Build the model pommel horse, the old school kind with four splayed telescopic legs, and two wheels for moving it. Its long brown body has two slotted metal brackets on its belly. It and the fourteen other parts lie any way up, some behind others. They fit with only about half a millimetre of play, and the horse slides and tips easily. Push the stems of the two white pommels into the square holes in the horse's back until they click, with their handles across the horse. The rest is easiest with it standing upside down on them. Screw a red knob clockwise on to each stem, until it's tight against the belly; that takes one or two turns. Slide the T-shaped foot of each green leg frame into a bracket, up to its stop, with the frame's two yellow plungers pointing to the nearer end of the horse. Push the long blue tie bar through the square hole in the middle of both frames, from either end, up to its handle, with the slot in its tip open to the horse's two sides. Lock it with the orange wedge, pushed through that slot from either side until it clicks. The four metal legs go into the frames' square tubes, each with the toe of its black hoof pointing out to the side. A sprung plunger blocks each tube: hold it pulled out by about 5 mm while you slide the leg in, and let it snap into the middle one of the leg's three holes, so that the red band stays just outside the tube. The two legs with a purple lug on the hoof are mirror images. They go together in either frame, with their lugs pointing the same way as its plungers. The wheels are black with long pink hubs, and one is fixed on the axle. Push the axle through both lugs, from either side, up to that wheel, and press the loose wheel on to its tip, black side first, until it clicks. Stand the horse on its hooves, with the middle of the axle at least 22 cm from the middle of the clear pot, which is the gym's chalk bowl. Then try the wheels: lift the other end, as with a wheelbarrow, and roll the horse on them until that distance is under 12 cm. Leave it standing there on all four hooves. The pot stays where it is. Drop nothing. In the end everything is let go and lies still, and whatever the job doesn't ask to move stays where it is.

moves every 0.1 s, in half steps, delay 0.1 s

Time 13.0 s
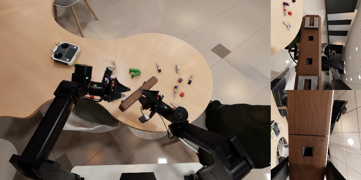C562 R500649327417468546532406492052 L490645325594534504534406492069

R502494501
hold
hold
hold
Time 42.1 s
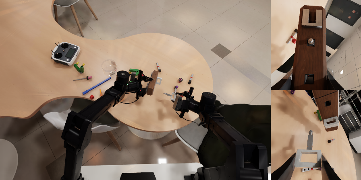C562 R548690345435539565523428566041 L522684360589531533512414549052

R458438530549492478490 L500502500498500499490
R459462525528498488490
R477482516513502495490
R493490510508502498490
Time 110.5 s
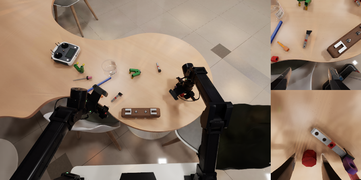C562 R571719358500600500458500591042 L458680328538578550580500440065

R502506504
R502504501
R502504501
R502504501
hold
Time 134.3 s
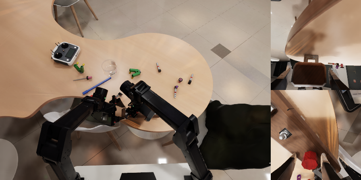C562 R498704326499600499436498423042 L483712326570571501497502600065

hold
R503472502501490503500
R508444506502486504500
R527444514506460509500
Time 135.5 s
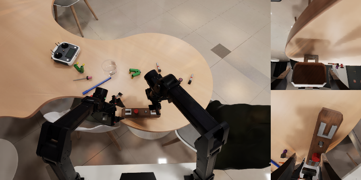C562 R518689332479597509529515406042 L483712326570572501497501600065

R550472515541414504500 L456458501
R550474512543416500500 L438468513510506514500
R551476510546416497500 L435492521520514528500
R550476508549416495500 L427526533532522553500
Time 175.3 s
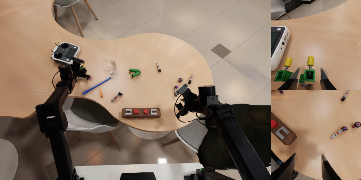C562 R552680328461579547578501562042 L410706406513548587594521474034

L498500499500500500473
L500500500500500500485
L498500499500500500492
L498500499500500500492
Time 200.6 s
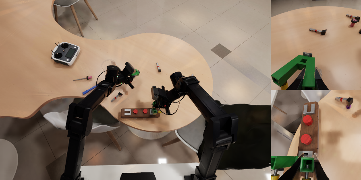C562 R522695329429568482499524597016 L499700382567551554557512419016

L472492360480510571490
L455492360483514571490
L443482364485518565490
L439478366486520563490
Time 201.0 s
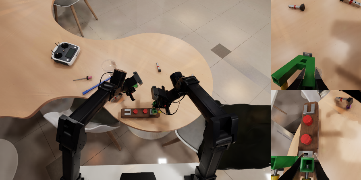C562 R522695329429568482499524597016 L494698356541581542542524412016

L432476369487524559490
L428474371485526558490
L430476387485524550490
L432478401487522544490
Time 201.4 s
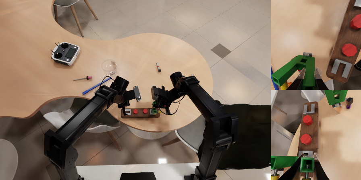C562 R522695329429568482499524597016 L482693334516594530519527406016

L445498414487520537490
L457514425489520531490
L490520454492512519490
L520512482497506508490
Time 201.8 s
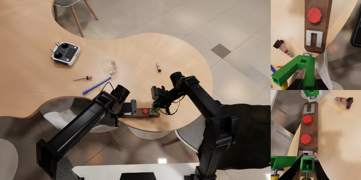C562 R522695329429568482499524597016 L476695320501598522503522403016

L519502496
L507500497
L498498499
L496498499
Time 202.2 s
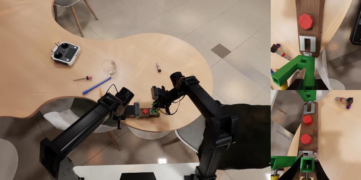C562 R522695330429568482499524597016 L478696320501597522502522403016

L496498499
L497498498
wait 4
L502498497
L508496496502496501490
L507496497
L506498499
hold
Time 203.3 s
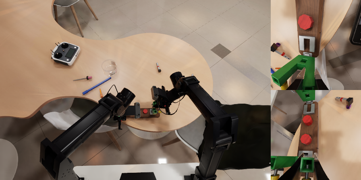C562 R522695330429568482499524597016 L479695319500597523504523403016

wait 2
L503500502
L506502502
L509504501
L509506501
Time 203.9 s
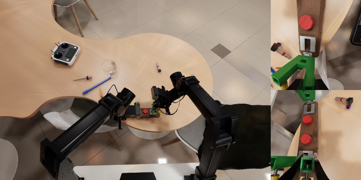C562 R522695330429568482499524597016 L480695319500597523504523403016

L509504501
L509502501
L509502501
L509502501
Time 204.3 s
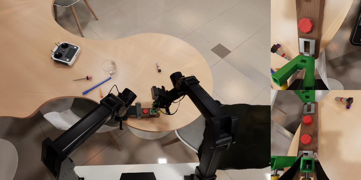C562 R522695330429568482499524597016 L481695319500597523504523403016

L509502501
L509502501
L512502501
L507502500
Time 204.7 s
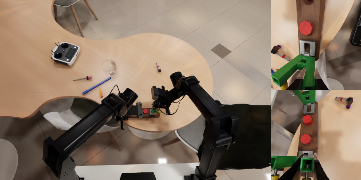C562 R522695330429568482499524597016 L482695320499597523504523403016

L506502499
hold
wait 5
L506502502499502502490
L509500501
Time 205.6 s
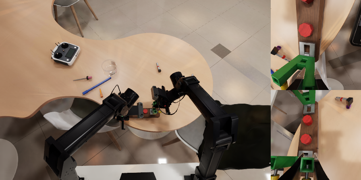C562 R522695330429568482499524597016 L483696320499597523503523403016

L514498500
L517498500
L519498501
L517498500
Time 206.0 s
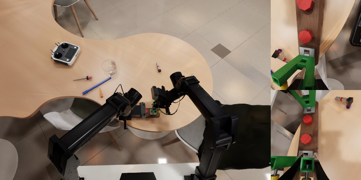C562 R522695330429568482499524597016 L486695320499597523503523403016

L513500499
L510500500
L504500501
L504498501
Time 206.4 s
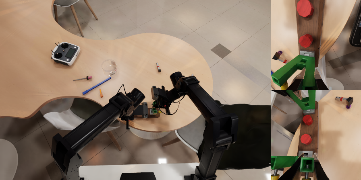C562 R522695330429568482499524597016 L488695320498597523503523403016

hold
hold
hold
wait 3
L503500499498500499519
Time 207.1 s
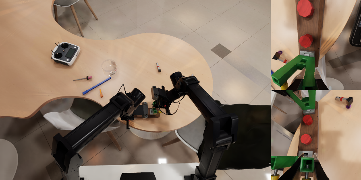C562 R522695330429568482499524597016 L488695320498597523503523403016

L503500499498500499519
L500500500500500500514
L493504500
L493504500
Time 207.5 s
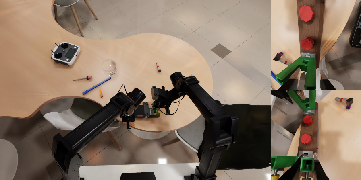C562 R522695329429568482498524597016 L489695320500597523503523403033

L496502499
hold
L497468493
R502502501 L497436486
L477418501494494491500
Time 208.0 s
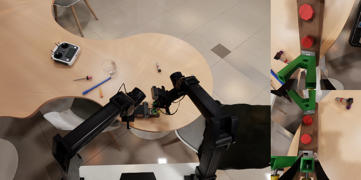C562 R522695329429568482498524597016 L489690319499597523503523403033

L455416516487486484500
L428446555481478468500
L420482579476474457500
L423536592481476453500
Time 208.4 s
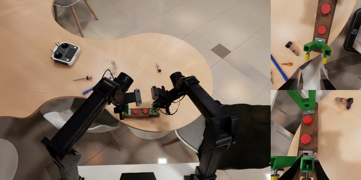C562 R522695329429568482498524597016 L477679330514598515522512403033

L435562591488482453500
L439572589498486453500
L432572589503486453500
L416564581509484455500
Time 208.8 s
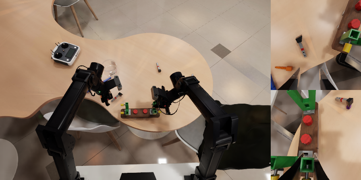C562 R522695329429568482498524597016 L461692346537592514538498407033

L412560573514484454500
L399552559519484455500
L392548552522486457500
L383542537527486460500
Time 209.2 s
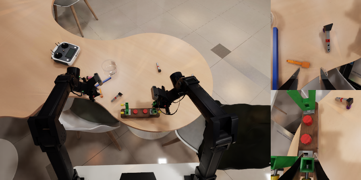C562 R522695329429568482499524597016 L443703356555580525548494413033

L381538525529486461500
L393528512530488467500
L407520502529490471500
L435508497526494479500
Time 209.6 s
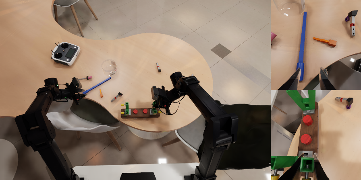C562 R522695329429568482499524597016 L417712359566561545559495419033

L452504496521496483500
L479496498515500488500
L497494501510502492500
L506492502506504495500
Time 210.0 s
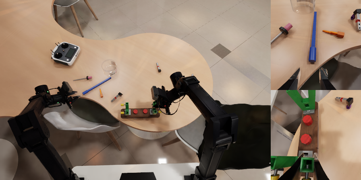C562 R522695329429568482499524597016 L409714358567553551562498421033

L509492501503504495500
L507492500503504495500
L507492500
L504496501
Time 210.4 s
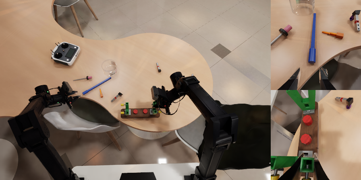C562 R522695329429568482499524597016 L410713358569552551561499421033

L503498499
hold
hold
hold
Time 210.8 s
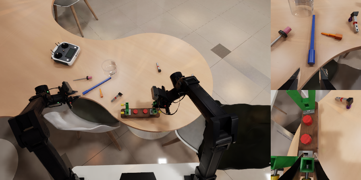C562 R522695329429568482499524597016 L410713358569551551560499420033

L513508509
L525518520
L530524523
L526526522
L516522518
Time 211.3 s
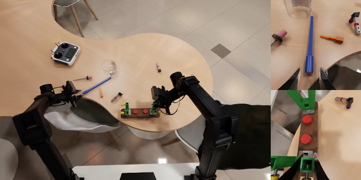C562 R522695330429568482499524597016 L416715361571550550559499419033

L513520516
L510518514
L507516512
L500512507
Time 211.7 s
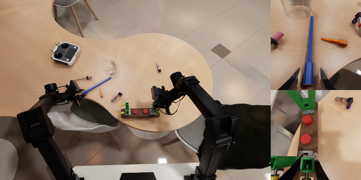C562 R522695330429568482499524597016 L419718364571549551559499419033

L495508504
L493506503
L493506503
L494506501
L494506501
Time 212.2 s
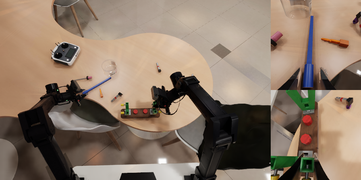C562 R522695330429568482499524597016 L419718364570550551559499419033

L496504502
hold
hold
hold
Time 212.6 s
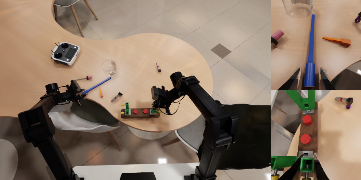C562 R522695330429568482499524597016 L419719365569551551560499420033

L500500500500500500474
L500500500500500500474
L500500500500500500485
L500500500500500500492
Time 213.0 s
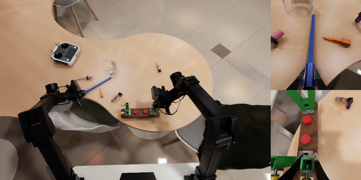C562 R522695330429568482499524597016 L419719365569551551560499420016

L500500500500500500492
L500500500500500500492
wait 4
L500462486
L502426472
L510422446498514506490
L517442425498530513490
